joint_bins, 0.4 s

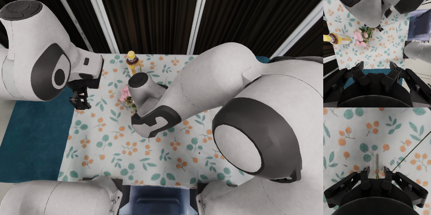R joints 10 21 29 -140 -20 147 150, 325 41 30, -13 -12 -98, -66 75 0, 47. L joints -1 -39 0 -154 0 113 45, 329 244 308, -2 0 -100, -100 1 2, 85. Camera 76 -10 860, 36 2 -93, 4 -100 0

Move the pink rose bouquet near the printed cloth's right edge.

128 128 128 128 128 128 128 142 128 128 128 128 128 128 128 255
